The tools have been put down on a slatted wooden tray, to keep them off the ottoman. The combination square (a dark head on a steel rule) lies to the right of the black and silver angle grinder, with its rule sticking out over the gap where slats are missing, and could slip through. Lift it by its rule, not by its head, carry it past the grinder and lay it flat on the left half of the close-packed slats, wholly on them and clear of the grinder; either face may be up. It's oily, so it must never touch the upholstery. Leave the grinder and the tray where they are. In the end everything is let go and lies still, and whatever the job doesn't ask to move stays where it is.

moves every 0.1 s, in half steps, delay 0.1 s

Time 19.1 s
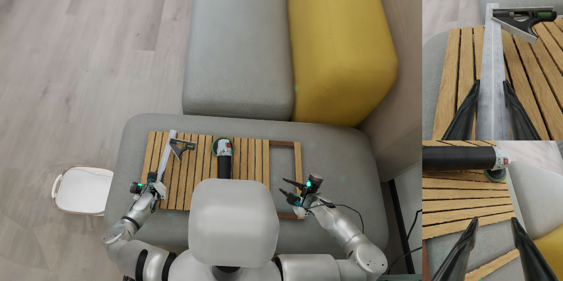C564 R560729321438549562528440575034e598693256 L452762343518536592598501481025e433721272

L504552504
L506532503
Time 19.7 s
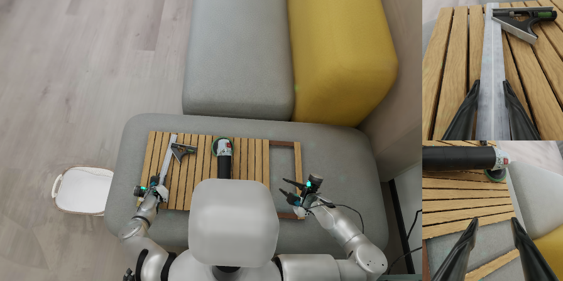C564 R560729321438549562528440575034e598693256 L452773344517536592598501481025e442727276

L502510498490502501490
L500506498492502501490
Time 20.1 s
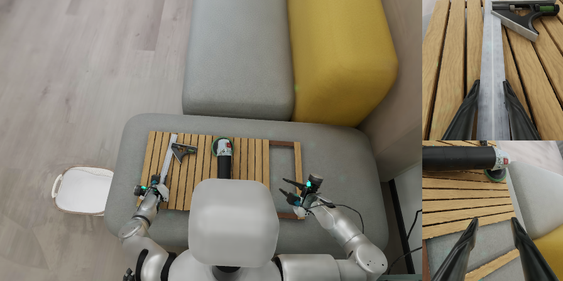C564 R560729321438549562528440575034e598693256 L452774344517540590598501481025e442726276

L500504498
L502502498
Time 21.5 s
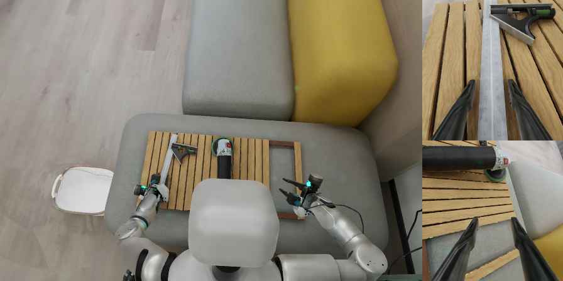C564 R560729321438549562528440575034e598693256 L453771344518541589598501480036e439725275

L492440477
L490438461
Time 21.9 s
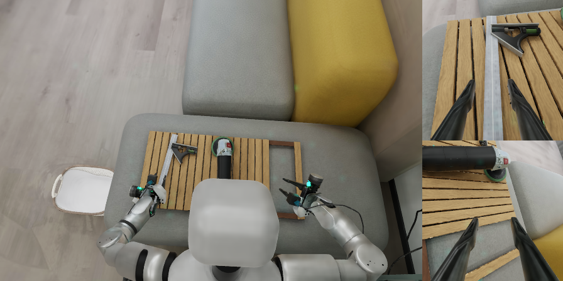C564 R560729321438549562528440575034e598693256 L452759338518541590598501480036e428718268

L490486461
L494492476
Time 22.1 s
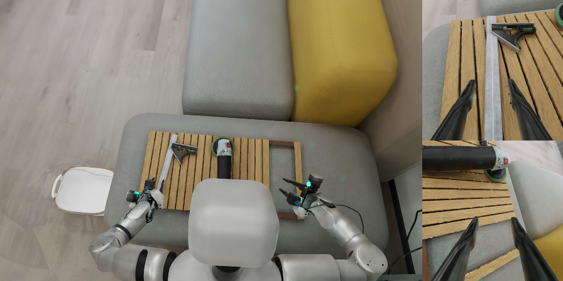C564 R560729321438549562528440575034e598693256 L451757333518541589598501480036e425715265

L495494490
L498496498
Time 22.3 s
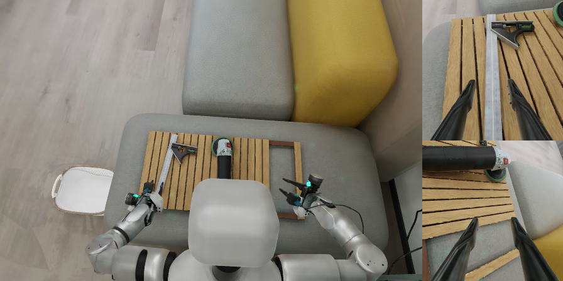C564 R560729321438549562528440575034e598693256 L450756331518541589598501480036e424714264

hold
hold
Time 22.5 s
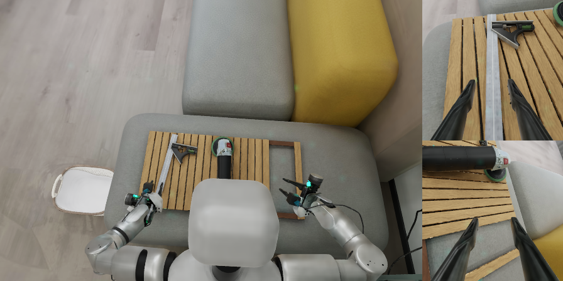C564 R560729321438549562528440575034e598693256 L450756331518541589598501480036e423714263

hold
hold
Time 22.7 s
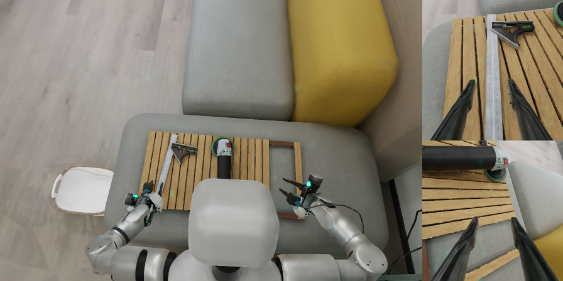C564 R560729321438549562528440575034e598693256 L450756331518541589598501480036e423714263

hold
hold
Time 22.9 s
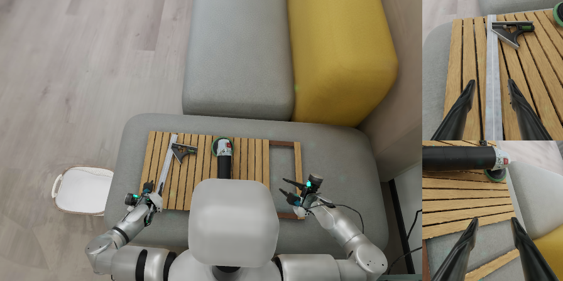C564 R560729321438549562528440575034e598693256 L450756331518541589598501480036e423714263

hold
hold
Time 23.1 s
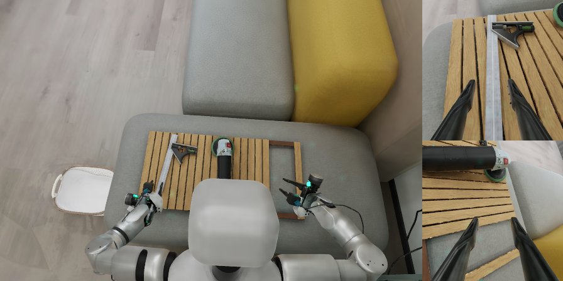C564 R560729321438549562528440575034e598693256 L450756331518541590598501480036e423714263

hold
hold
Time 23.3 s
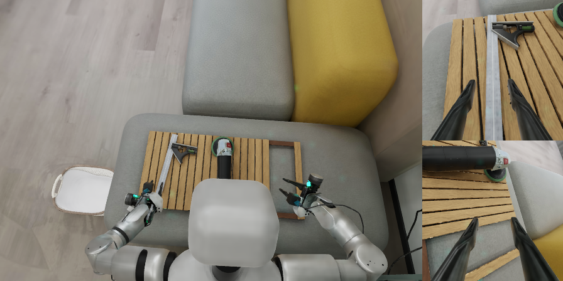C564 R560729321438549562528440575034e598693256 L450756331518541590598501480036e423714263

hold
hold
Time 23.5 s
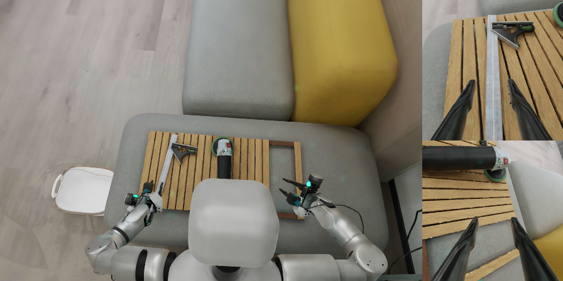C564 R560729321438549562528440575034e598693256 L450756331518541590598501480036e423714263

done
